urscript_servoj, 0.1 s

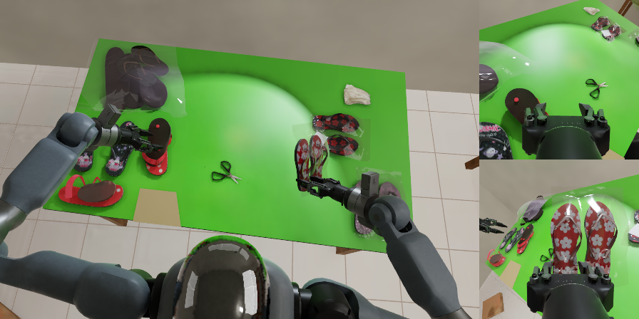R joints -119 17 76 126 98 -41 -9, 371 -217 219, 46 64 -62, 39 -77 -51, 53. L joints -40 -11 80 -97 -66 41 41, 483 291 187, 27 -51 -82, -72 -67 18, 69. Camera 45 -17 1257, 34 1 -94, 7 -100 1
servoj([-2.0809, 0.3022, 1.3307, 2.2050, 1.7050, -0.7106, -0.1582]) # right
rq_move(124) # right
servoj([-0.6914, -0.1917, 1.3917, -1.6931, -1.1533, 0.7121, 0.7197]) # left
rq_move(85) # left

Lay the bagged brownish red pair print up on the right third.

servoj([-2.4919, 0.2873, 1.7240, 2.3157, 1.8745, -0.7254, 0.1135]) # right
rq_move(224) # right
servoj([-1.2090, -0.1771, 1.9641, -1.7746, -1.1632, 0.7225, 0.5856]) # left
